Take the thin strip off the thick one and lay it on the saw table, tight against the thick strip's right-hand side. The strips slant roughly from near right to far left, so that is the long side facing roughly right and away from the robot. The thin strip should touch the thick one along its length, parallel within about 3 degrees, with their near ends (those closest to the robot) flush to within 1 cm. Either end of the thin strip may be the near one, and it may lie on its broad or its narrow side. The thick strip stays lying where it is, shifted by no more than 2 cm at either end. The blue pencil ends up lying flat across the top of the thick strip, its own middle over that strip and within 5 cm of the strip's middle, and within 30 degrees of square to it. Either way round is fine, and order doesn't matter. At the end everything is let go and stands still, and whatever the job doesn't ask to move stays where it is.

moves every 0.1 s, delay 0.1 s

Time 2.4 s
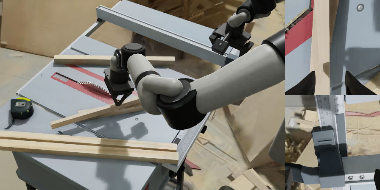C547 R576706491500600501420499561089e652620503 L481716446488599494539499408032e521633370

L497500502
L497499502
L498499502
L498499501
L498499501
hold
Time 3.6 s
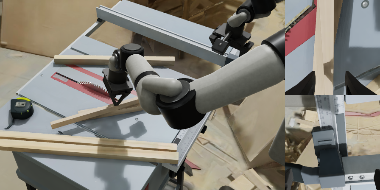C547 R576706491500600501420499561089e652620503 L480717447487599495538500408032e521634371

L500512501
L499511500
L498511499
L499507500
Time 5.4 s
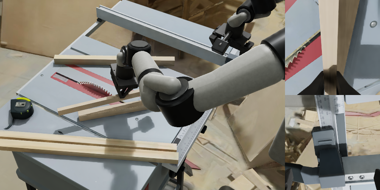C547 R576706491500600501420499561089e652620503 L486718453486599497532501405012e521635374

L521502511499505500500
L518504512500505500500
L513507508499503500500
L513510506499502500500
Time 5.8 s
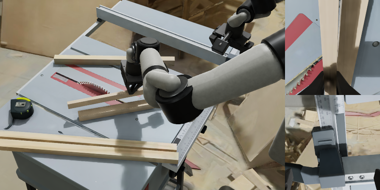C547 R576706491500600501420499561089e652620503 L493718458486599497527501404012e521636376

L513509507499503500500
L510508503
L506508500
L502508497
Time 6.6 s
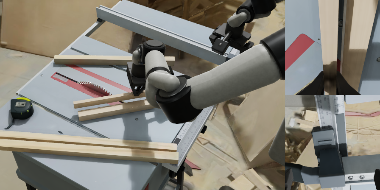C547 R576706491500600501420499561089e652620503 L497723460486599497524500403012e521638379

L501507497
L501505497
L501503498
L501502498
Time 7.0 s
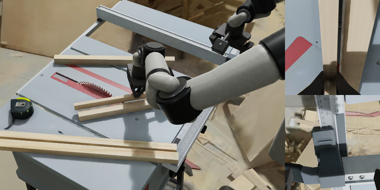C547 R576706491500600501420499561089e652620503 L497724460486599497524500403012e521639378

L501502498
L501503498
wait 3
L500502499
L499504498
L500505497
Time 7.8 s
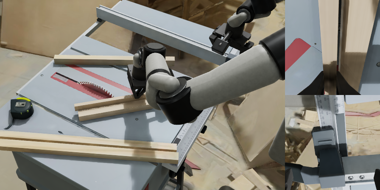C547 R576706491500600501420499561089e652620503 L497725460486599497524500403012e521639378

L500505496
Re496492498 L500503498500500499540
Re496492498 L499501499500500500540
R498499502 L498500499500500500539
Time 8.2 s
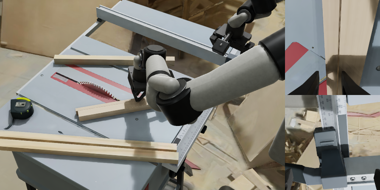C547 R577707490500600500421500561089e652619503 L498726459486599497523500403034e521640378

R498500502 L499500500500500500519
L499500499500500500508
hold
hold
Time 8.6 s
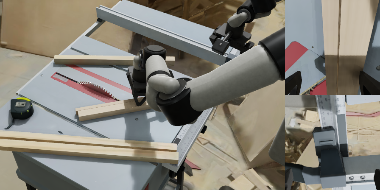C547 R576706491500600501420499561089e651619502 L497727459486599497524500403063e521640378

hold
L501500495
R501501498 L502500491
L502504489
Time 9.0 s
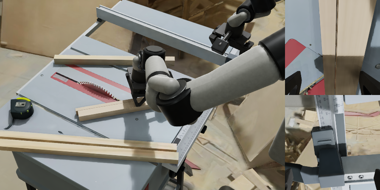C547 R576706491500600501420499561089e651618502 L497727458486599497524500403063e521640377

L504508492
R491501500501492500500e490491499 L504511496
R480503500501484500500e483492500 L503513498
R471500501503479501500 L502508500
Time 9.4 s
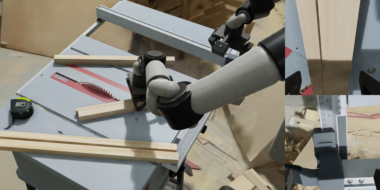C547 R575707491501600501418500557089e650617502 L497729455486599497524500403063e521640375

R469499501503478502500 L501504500
R474502499502479501500 L502501501500500500472
R475504500502480500500 L502500501500500500472
R474503500503480500460 L502500501500500500504
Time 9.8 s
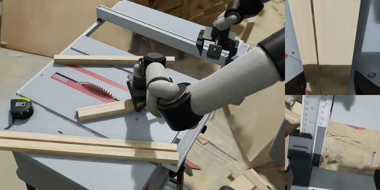C547 R563708491498600503404497528089e642617503 L497731455486599497524500403045e521641376

R473502499502480500460 L501501500500500500515
R473501499502479501460 L501488500500500500510
R472500502503479501475 L501475501
R475501501503482501491 L499465494500498499500
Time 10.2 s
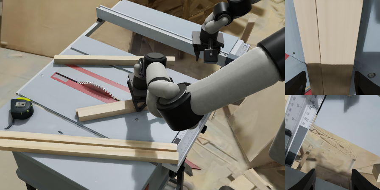C547 R555710490497600504400497503039e636619504 L498730455486599497524500403052e521641376

R478501500502485501500 L495463485500496498500
R481501500501487501500 L493465480500495498500
R481501501502487500500 L491470474500494498500
R481502500502486500500 L491475470500495498500
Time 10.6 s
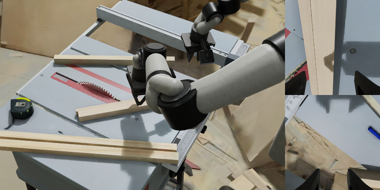C547 R545711490495600506403496477030e629622504 L498717450489599498527501404052e521632368

R481502499501486501500 L490480466500495498500
R481502500501487501500 L490485465500495498500
R482503500502487500500 L490487465501495498500
R481503499502486501500 L489489465501495498500
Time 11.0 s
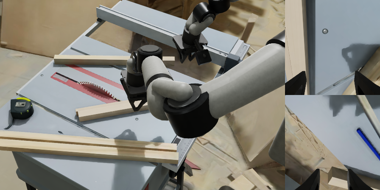C547 R539712490494600507409497459030e623624504 L495711437492600497533499406052e524624358

R481504498501486501500 L489490464501495498500
R481505500501487501500 L490490465502495498500
R481505499501487501500 L491490466502496498500
R481506498501486501500 L490490465501496498500
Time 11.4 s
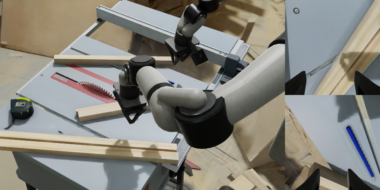C547 R532713490493599507418498442030e617627502 L491708422495600497539499408052e528618349

R481507498501486501500 L490490465501495498500
R482508498501487501500 L490490466502495499500
R484509498501488501500 L490491467502495499500
R487509498501489501500 L491492471501496498500
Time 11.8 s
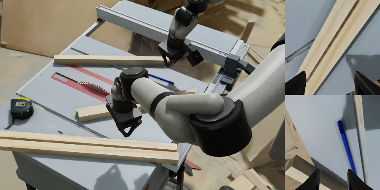C547 R526716490491599507431499428030e610630500 L488706409498600498543499410052e533613342

R489508498501490501500 L493493477501497498500
R491506498501492501500 L493493481501497499500
R492505499500494501500 L495494485
R495503499 L496495492
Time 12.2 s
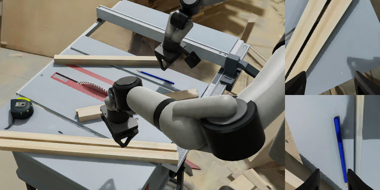C547 R523719490489599508440500420030e606633499 L487704400500600498546498411052e536611338

R495505500500496500500 L497496498
R494506500501494500500 L499496502
R493507500501494501500 L499496502
R494506498500495501500 L498497502
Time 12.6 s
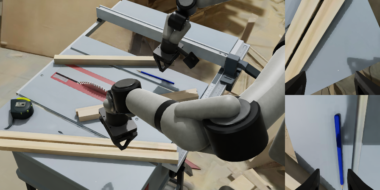C547 R521721490489599507447500415030e603634497 L486704398500600498547498412052e537610338

R495505500500496500500 L498497502
R495504500500496500500 L499498501
R494504499500495501500
R495504499500496501500
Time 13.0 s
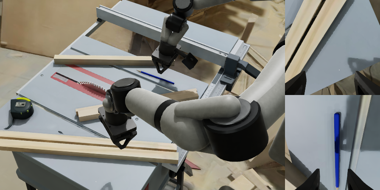C547 R520723490489599507452500413030e600636496 L486703398500600499547499412052e537610338

R497503500
R498502500
hold
hold
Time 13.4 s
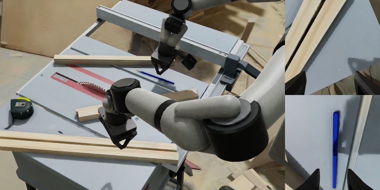C547 R519724490488599506455500411030e599637495 L486703398500600499547499412052e537610338

hold
hold
hold
hold
hold
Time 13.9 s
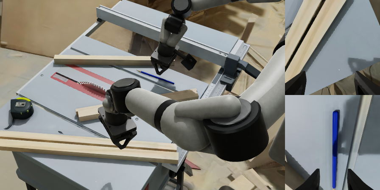C547 R518724490488599506455500411030e599637495 L486703398500600499547499412052e537610338

hold
R499501501
R497502501
R496503501
R495504500
R496504501
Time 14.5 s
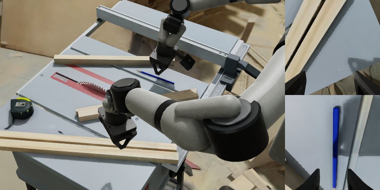C547 R517725490488599506455500411030e598638494 L486703398500600499547499412052e537610338

R496504501
R496504501
R496504500
R496504500
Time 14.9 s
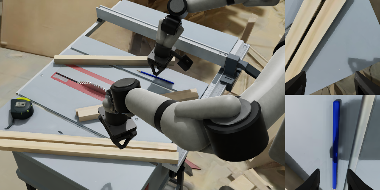C547 R516726491488599507455500411030e596639493 L486703398500600499547499412052e537610338

R497504500
R497504500
R498505500
R499505500
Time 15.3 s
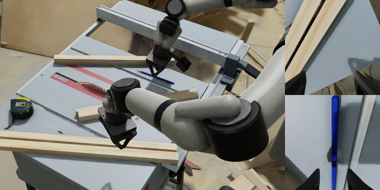C547 R514728492488599506455500411030e594640492 L486703398500600499547499412052e537610338

R499506500
R499505500
R499505499
R500505499
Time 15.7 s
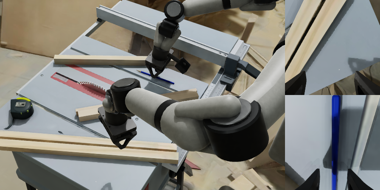C547 R514730492488599507455500411030e593641491 L486703398500600499547499412052e537610338

R500504500
R500504500
R499504500
R500504500
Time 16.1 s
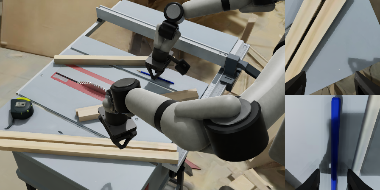C547 R514732492488599506455500411030e593642490 L486703398500600499547499412052e537610338

R500504500
R499504500
R499504500
R500500500
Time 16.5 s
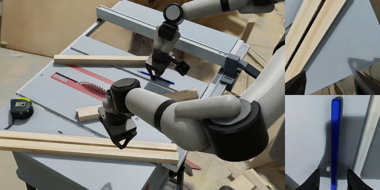C547 R514733492488599506455500411030e593643490 L486703398500600499547499412052e537610338

hold
hold
hold
R500501500500500500475
R500500500500500500475
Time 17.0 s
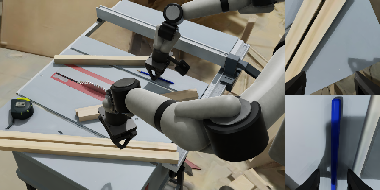C547 R514733492488599506455500410024e592643490 L486703398500600499547499412052e537610338

R500500500500500500487
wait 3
R500500501500500500505
hold
R500484500
R500468499
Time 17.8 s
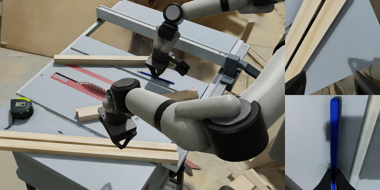C547 R514732491488599505455499411006e593642490 L486703398500600499547499412052e537610338

R497459493501507501500
R494461486501514501500
R495476474500516500500
R495486470501516499500
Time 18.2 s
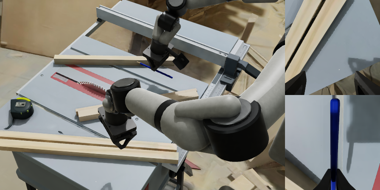C547 R512720488488599506446499416006e596636493 L486703398500600499547499412052e537610338

R497493478501509499500
R496495476500509500500
R493495470500513501500
R496496470499508500500
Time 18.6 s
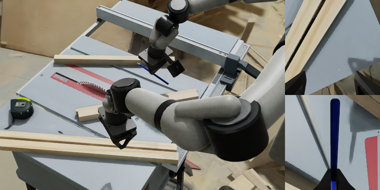C547 R510716478490599511428500431006e596635493 L486703398500600499547499412052e537610338

R495499471499508500500
R496503474500511500500
R497505470499509499500
R498502476499504499500
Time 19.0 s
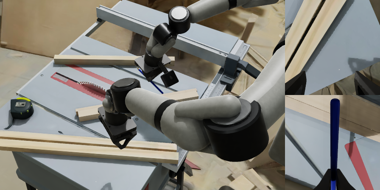C547 R508716471491599513419500442006e594637491 L486703398500600499547499412052e537610338

R498503484499503500500
R499506486499504500500
R500508485499504500500
R500507485500503500500
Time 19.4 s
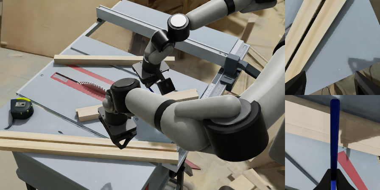C547 R506717464492599512415499448006e592639489 L486703398500600499547499412052e537610338

R499504488500503500500
R499503489
R499503491500501500500
R500504493500502499500
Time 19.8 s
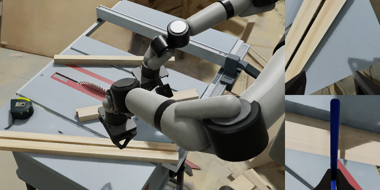C547 R506719460492599512412499453006e591641488 L486703398500600499547499412052e537610338

R500504493
R500503493500501500500
R500503497
R501502498
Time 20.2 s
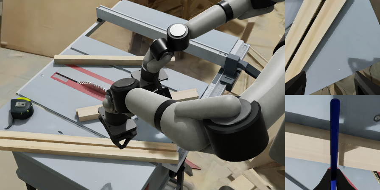C547 R506720458493599511411499455006e590642487 L486703398500600499547499412052e537610338

hold
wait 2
R500505497
R499509496
R499512495
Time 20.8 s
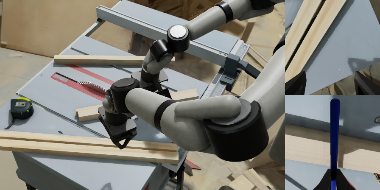C547 R506721457493599512411499455006e590642486 L486703398500600499547499412052e537610338

R500512496
R499509496
R499506497
R498504498
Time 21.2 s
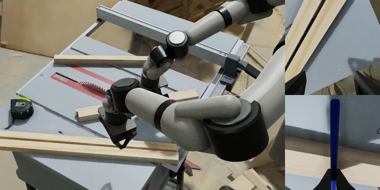C547 R506725456494599512411500455006e589645485 L486703398500600499547499412052e537610338

R499504499
R499503499
R499502499
R499501500500500500514
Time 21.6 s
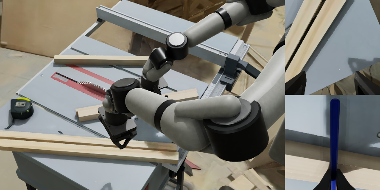C547 R506726455494599512411500455006e588645484 L486703398500600499547499412052e537610338

R499500500500500501511
R499500500500500501508
hold
hold
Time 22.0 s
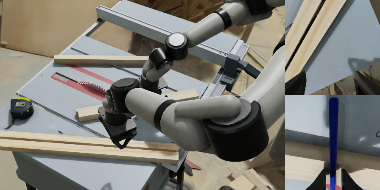C547 R506726455493599512411499455016e588645484 L486703398500600499547499412052e537610338

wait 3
R502490500
R504480499
R511468500
R517461500
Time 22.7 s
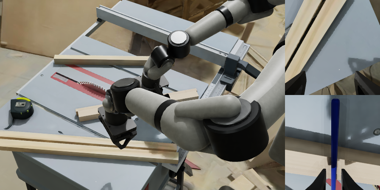C547 R507722454492599512411499454016e590643486 L486703398500600499547499412052e537610338

R527463501
R533469501
R529481501
R519488503e510481507
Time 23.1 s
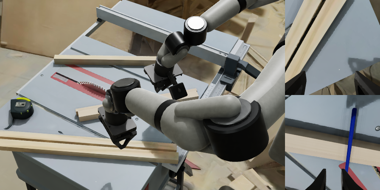C547 R517709452492599512411498454016e596635492 L486703398500600499547499412052e537610338

R514492502e506483503
R510492500
R507492500
R507496500
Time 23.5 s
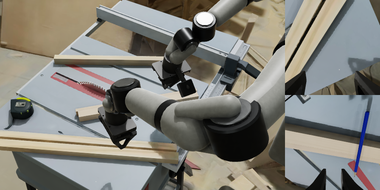C547 R521706453492599513411499455016e599630494 L486703398500600499547499412052e537610338

R506496500
R506495499
R507495499
R507496500e502489500
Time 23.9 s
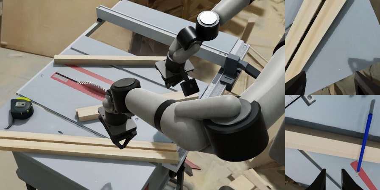C547 R524705453492599512411499455016e601628495 L486703398500600499547499412052e537610338

R505497500e501490499
R501497501
R499497500
R500498500
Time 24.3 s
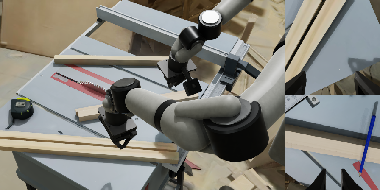C547 R525705453493599513411499455016e601626495 L486703398500600499547499412052e537610338

R500498500
R500498500
R500498500
hold
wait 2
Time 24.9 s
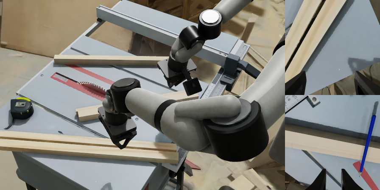C547 R526704453493599513411499455016e601626495 L486703398500600499547499412052e537610338

hold
hold
hold
hold
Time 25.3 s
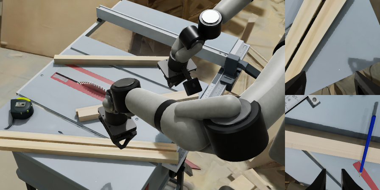C547 R526704453493599512411499455016e601626495 L486703398500600499547499412052e537610338

hold
hold
hold
hold
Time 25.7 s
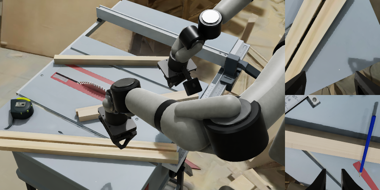C547 R526704453493599512411499455016e601626495 L486703398500600499547499412052e537610338

hold
hold
hold
hold
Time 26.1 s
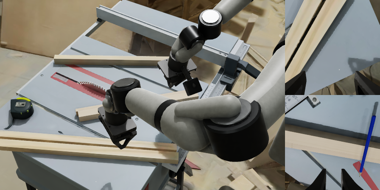C547 R526704453493599512411499455016e601626495 L486703398500600499547499412052e537610338

done
